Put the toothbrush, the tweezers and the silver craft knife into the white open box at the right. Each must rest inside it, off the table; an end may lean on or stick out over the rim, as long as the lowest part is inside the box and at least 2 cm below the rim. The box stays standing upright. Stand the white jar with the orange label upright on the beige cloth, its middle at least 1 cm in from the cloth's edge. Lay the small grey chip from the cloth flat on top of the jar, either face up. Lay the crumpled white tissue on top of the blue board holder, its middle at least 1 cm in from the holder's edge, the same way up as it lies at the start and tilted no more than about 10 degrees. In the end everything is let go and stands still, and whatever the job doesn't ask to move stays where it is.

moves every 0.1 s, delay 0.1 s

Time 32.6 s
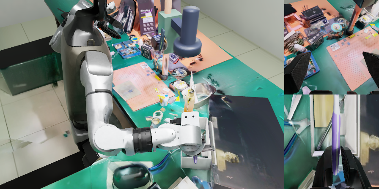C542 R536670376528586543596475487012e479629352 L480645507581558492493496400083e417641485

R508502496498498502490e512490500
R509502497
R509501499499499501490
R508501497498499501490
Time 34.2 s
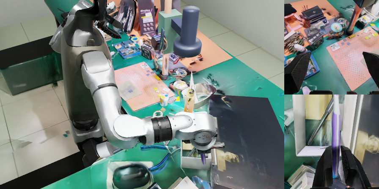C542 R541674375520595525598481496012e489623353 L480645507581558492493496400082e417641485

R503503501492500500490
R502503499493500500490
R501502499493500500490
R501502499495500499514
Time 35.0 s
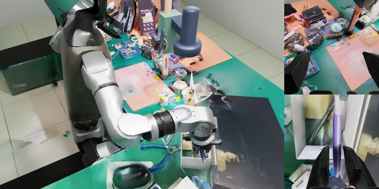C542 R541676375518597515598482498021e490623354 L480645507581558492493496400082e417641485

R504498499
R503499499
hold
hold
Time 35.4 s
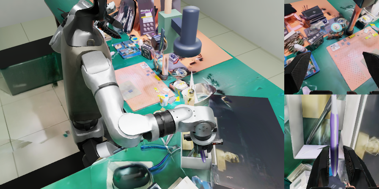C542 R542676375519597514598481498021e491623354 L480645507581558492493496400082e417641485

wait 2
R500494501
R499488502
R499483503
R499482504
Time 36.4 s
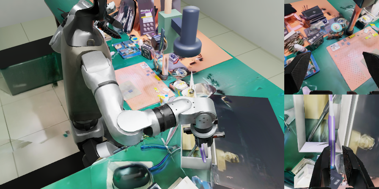C542 R542669376520597514598480497015e491620353 L480645507581558492493496400082e417641485

R491498517506506499500e496497497
R490498517506506500500
R493499512505504500500
R494499512505504500500
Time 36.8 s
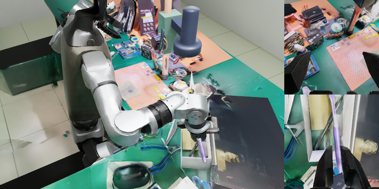C542 R539668381523596518597479489011e489620353 L480645507581558492493496400082e417641485

R492501513505504500500
R490501516505505500500
R490501516505505499500
R490501516505505500500
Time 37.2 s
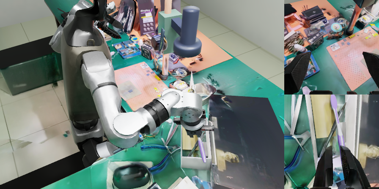C542 R537669386525594522596479483011e488622353 L480645507581558492493496400082e417641485

R490501515505505500500
R490501514505505500500
R490501515505505500500
R490502515505505500500
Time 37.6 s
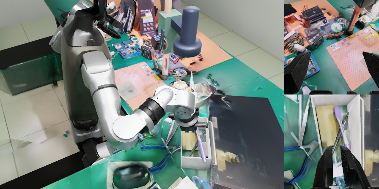C542 R535669392527593526595479475011e488625353 L480645507581558492493496400082e417641485

R489502515505505500500
R489502515505505500500
R489501514504505500500
R490501514504505500500
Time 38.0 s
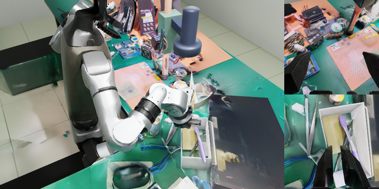C542 R532669397530591529592480468011e487629355 L480645507581558492493496400082e417641485

R488503515504504501500
R487504515505504501500
R487504515504504501500
R488504515504505501500
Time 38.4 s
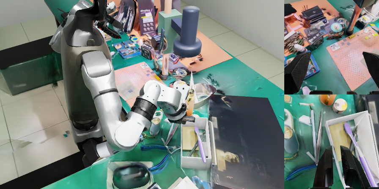C542 R529669403533588533590481460011e488634358 L480645507581558492493496400082e417641485

R488504513504504501500
R490508510502504501500
R493510508
R494512508500502501500
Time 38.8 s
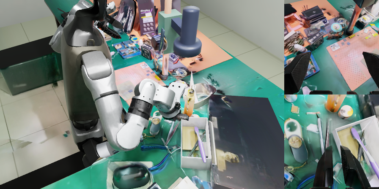C542 R527670407535587535588482455011e488638360 L480645507581558492493496400082e417641485

R493512509
R492512509500501502500
R493512507500502502500
R492510507500501503500e502499501
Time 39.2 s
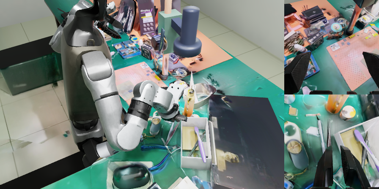C542 R527673409538586535586482453011e487640362 L480645507581558492493496400082e417641485

R492509507500501503500e503498500
R492509506500500504500
R494509505500499503500
R496508503
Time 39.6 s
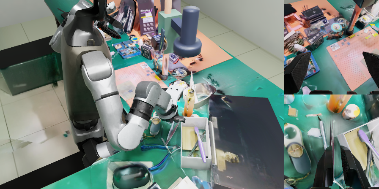C542 R527676410537587533585482450011e488640362 L480645507581558492493496400082e417641485

R496508504
R496508502
R496508502
R497507502499500502500
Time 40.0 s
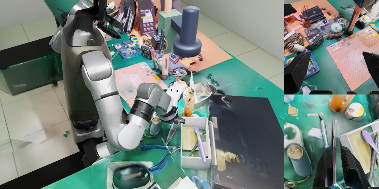C542 R526678411536587534586483451011e488640362 L480645507581558492493496400082e417641485

R498507501
R497507501e503494496
R497508501e502492494
R493508505501498503500
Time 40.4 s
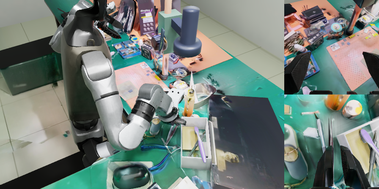C542 R528680410538587531585481450011e488640362 L480645507581558492493496400082e417641485

R495507506501498503500
R496506503
R496504502
R495503502
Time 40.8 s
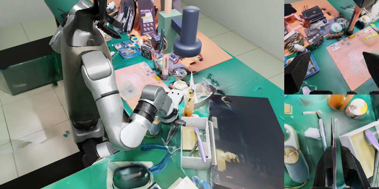C542 R528682411536588532585483451011e489639361 L480645507581558492493496400082e417641485

R495502502
R495502502
R495502502
R496501502
R496501501
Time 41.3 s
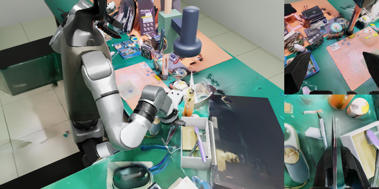C542 R527682411535588532586483451011e489638361 L480645507581558492493496400082e417641485

R497501501
hold
hold
hold
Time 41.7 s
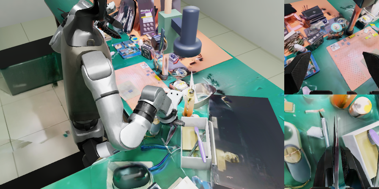C542 R526682411535588532586484451011e488638361 L480645507581558492493496400082e417641485

hold
R501503499501500501500
R502506498502499503500
R504510498
R505512498
R504511499
